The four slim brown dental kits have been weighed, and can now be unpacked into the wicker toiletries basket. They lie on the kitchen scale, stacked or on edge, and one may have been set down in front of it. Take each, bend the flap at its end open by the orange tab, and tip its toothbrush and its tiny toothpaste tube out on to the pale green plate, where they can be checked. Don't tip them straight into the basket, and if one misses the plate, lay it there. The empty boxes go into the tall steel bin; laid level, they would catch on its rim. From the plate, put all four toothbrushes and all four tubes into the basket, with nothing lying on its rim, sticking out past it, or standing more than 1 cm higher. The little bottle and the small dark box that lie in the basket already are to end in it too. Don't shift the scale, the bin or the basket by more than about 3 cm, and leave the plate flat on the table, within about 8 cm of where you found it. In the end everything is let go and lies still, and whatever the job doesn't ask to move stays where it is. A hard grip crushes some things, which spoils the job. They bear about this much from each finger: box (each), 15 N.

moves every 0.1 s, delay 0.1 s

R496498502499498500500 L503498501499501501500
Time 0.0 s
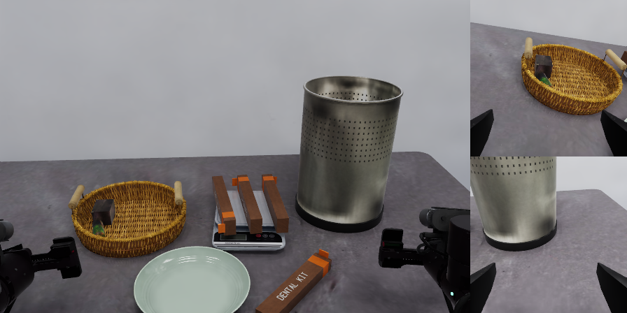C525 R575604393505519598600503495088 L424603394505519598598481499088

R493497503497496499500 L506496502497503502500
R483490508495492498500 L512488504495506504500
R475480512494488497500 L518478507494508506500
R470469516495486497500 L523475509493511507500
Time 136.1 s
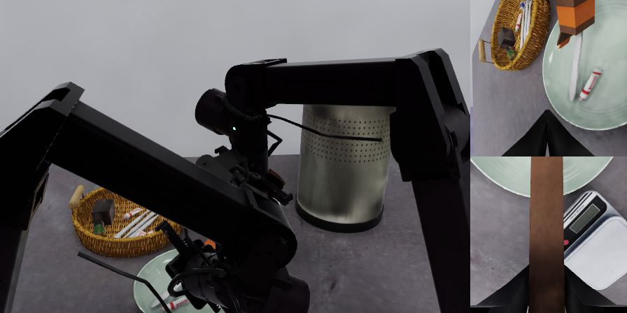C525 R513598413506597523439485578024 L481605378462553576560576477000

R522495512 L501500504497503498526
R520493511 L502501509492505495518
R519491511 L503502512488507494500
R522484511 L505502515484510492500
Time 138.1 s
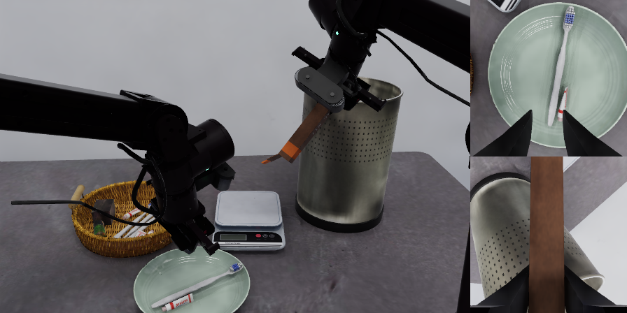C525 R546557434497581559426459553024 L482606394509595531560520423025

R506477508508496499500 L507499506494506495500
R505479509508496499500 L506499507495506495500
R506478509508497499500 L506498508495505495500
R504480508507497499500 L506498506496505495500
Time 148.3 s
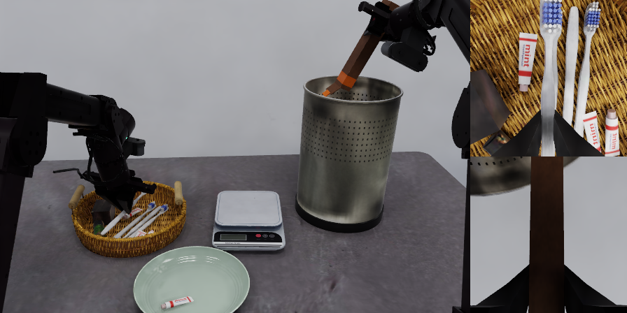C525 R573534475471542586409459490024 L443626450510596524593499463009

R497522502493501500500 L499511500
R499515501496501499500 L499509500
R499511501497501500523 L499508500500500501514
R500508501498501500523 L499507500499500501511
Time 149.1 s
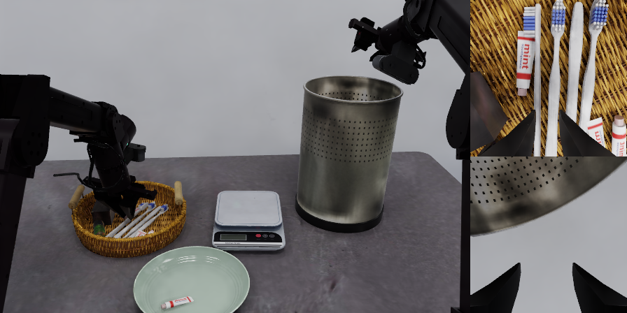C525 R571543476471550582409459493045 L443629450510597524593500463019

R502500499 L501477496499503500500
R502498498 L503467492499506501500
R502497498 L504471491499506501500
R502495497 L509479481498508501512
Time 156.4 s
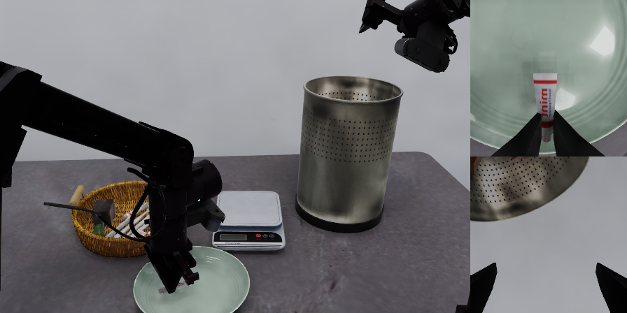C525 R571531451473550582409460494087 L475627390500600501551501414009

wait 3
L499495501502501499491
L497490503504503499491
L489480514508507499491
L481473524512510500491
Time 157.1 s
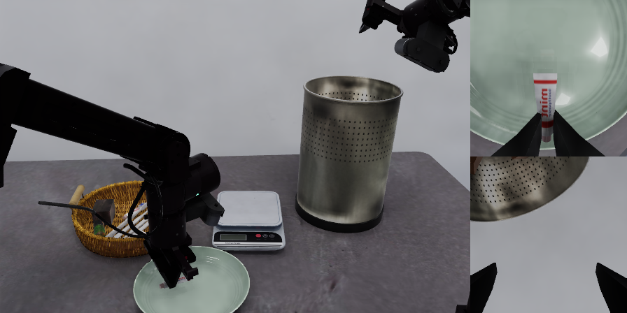C525 R571531451473550582409460494087 L475623391502600504549502413009

L478475532511510501491
L482481534509510501491
L483486533507509501491
L489491521505507501491
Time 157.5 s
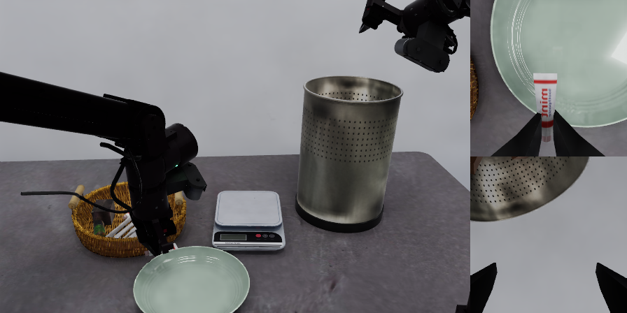C525 R571531451473550582409460494087 L467614401504599516540513409009

L492494524504506501491
L491494531503507502491
L488494538503507502491
L492497524502505501491
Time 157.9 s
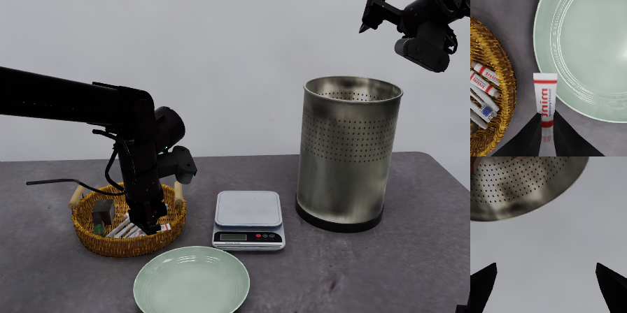C525 R571531451473550582409460494087 L464611412504598520534518408009

L494501523500505501491
L495502531499506501491
L492503538498506502491
L494503523498505501491
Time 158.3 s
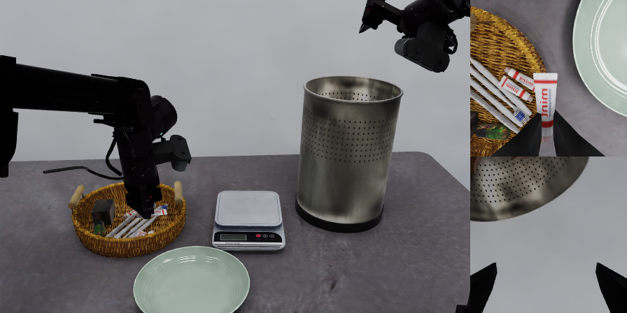C525 R571531451473550582409460494087 L460610423504598521528519406009

L497508521496504501491
L499511527495505501491
L496515535494504502491
L496511520495503502491
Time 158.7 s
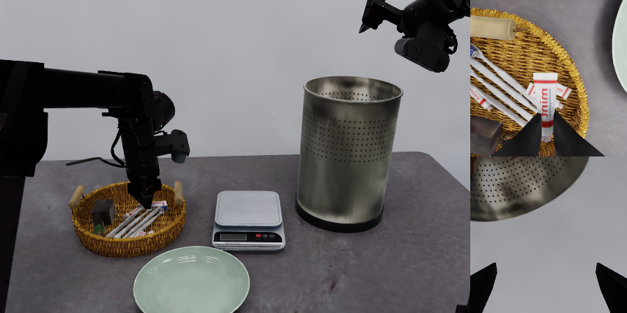C525 R571531451473550582409460494087 L459613434503599517524515404009

L498517515493503501491
L500523519491504501491
L499530523490504501491
L497532512490503502491
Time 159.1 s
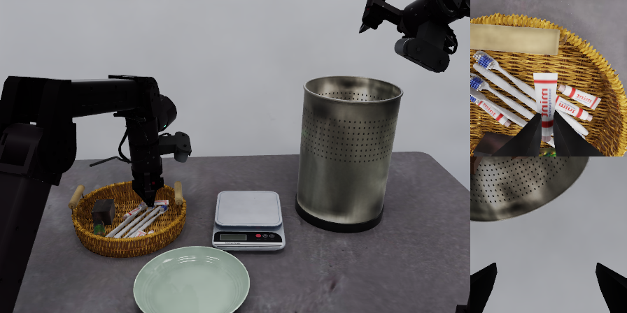C525 R571531451473550582409460494087 L458619444503600510521509403009

L498531503490502502491
L500526498494502501491
L500521497497501500491
L500514500
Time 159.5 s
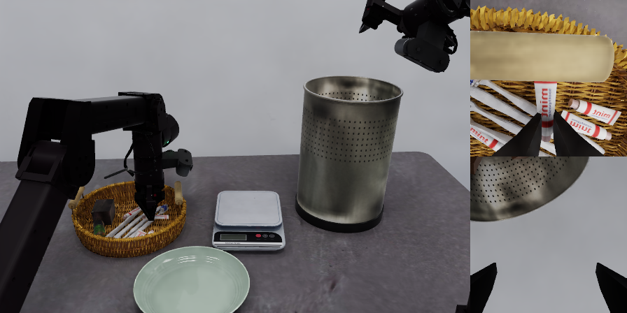C525 R571531451473550582409460494087 L457629445500600500519500402009

L501509501
L500506500499501499514
L500505499499501499511
L500504500499500499507
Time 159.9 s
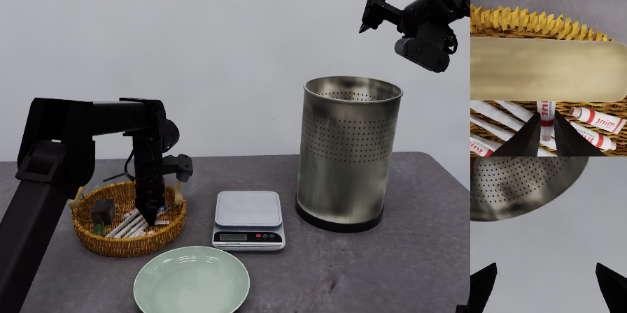C525 R571531451473550582409460494087 L457631446501600500519500402015

L500504499
L500498499
L500493500
L498480499499500497500
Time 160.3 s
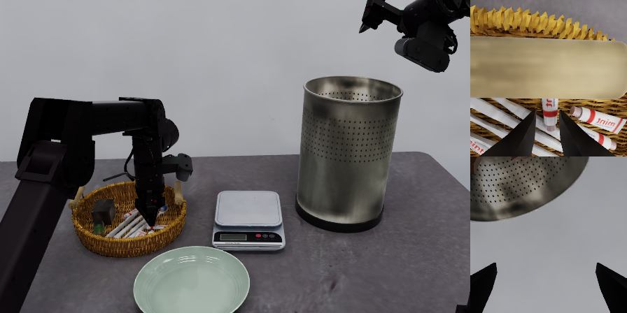C525 R571531451473550582409460494087 L458630446501600501519500402019

L497472497499500494500
L486465494500501489540
L478460492501501484540
L474465491501501484540
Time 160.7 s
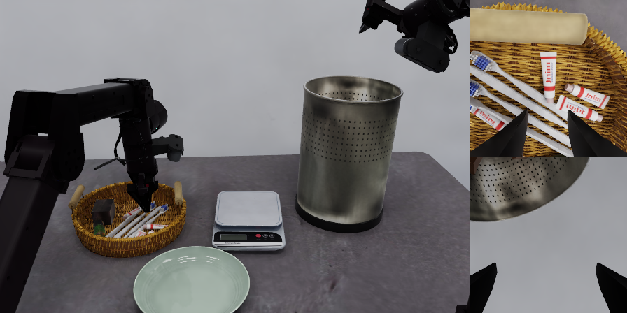C525 R571531451473550582409460494087 L455618445511599502519500402043

L477472490501501485535
L487483490500502489522
L494489493500502492508
L499497496499502496500
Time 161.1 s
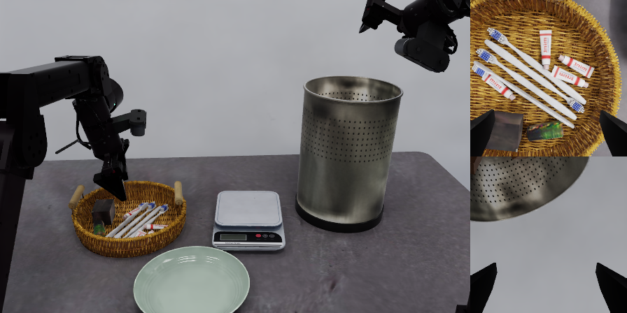C525 R571531451473550582409460494087 L446607442527596505520499402086

L501500497
L501501498
L501501499
hold
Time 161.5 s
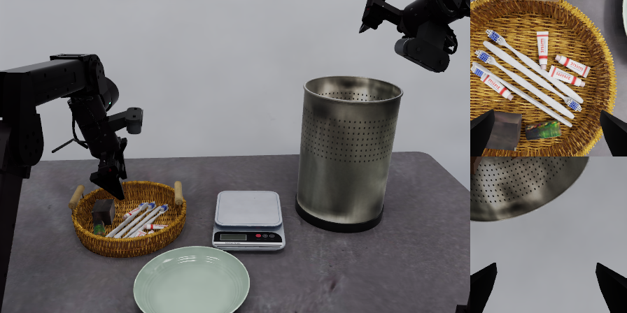C525 R571531451473550582409460494087 L446606442529595504519499402086

L501502499
hold
hold
hold
hold
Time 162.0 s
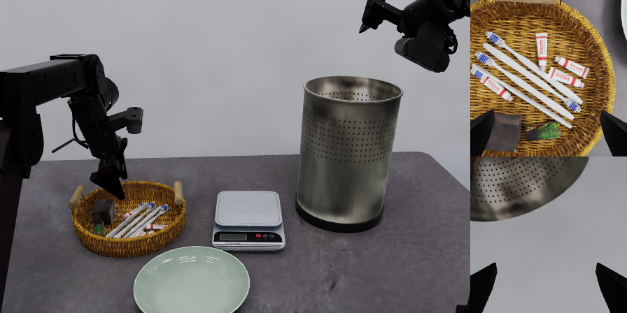C525 R571531451473550582409460494087 L446606442530595504519499402086

hold
hold
hold
hold
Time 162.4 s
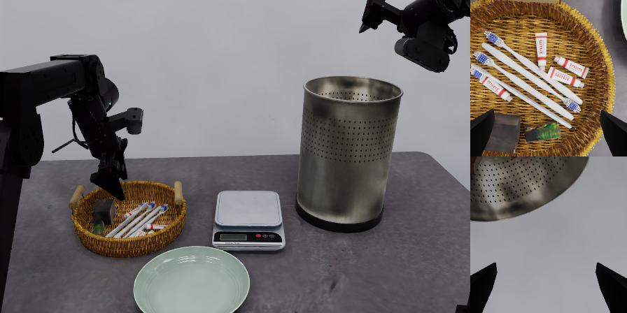C525 R571531451473550582409460494087 L446607441530595504519498402086

hold
hold
hold
hold
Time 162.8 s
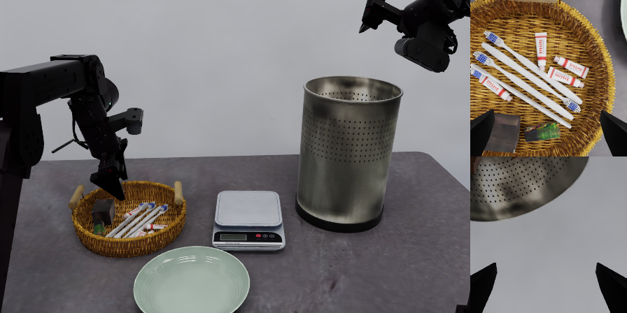C525 R571531451473550582409460494087 L446607441530595504519498402086

hold
hold
hold
hold
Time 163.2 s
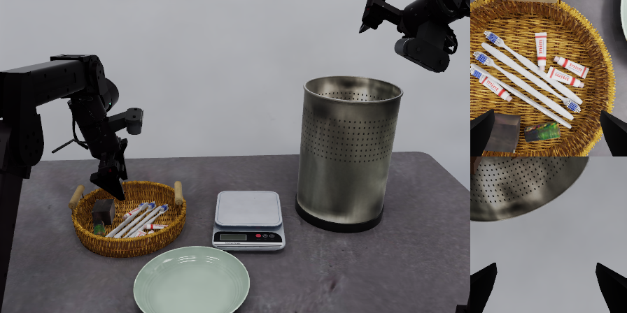C525 R571531451473550582409460494087 L446607441530595504519498402086

done
